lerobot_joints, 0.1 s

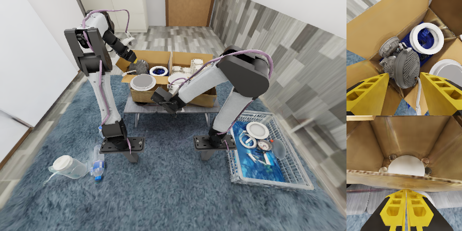R joints 63 88 36 -12 47 57, 238 -27 301, 78 -7 -62, -9 -100 1, 0. L joints 8 123 125 -78 29 51, 463 219 443, 28 -46 -85, -74 -66 12, 60. Camera -248 -3 799, 61 -3 -79, -3 -100 2
{"right_j1.pos": 63.0, "right_j2.pos": 88.3, "right_j3.pos": 36.0, "right_j4.pos": -12.5, "right_j5.pos": 46.7, "right_j6.pos": 56.7, "right_grip.pos": 0, "left_j1.pos": 8.4, "left_j2.pos": 122.6, "left_j3.pos": 124.6, "left_j4.pos": -78.4, "left_j5.pos": 29.4, "left_j6.pos": 51.3, "left_grip.pos": 64}

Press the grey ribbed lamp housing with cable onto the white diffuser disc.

{"right_j1.pos": 63.0, "right_j2.pos": 88.3, "right_j3.pos": 36.0, "right_j4.pos": -12.5, "right_j5.pos": 46.7, "right_j6.pos": 56.7, "right_grip.pos": 0, "left_j1.pos": 7.9, "left_j2.pos": 122.4, "left_j3.pos": 119.6, "left_j4.pos": -73.6, "left_j5.pos": 29.7, "left_j6.pos": 52.4, "left_grip.pos": 64}
